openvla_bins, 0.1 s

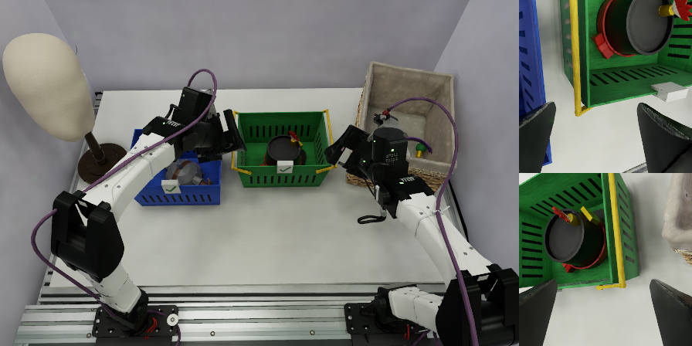R 212 -45 915, -21 -45 87, 87 32 38, 84. L -76 -59 930, 39 -8 92, 88 -27 -40, 74. Camera 941, 0 -53 -85

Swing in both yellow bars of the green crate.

128 128 128 128 128 128 219 128 128 128 128 128 128 197
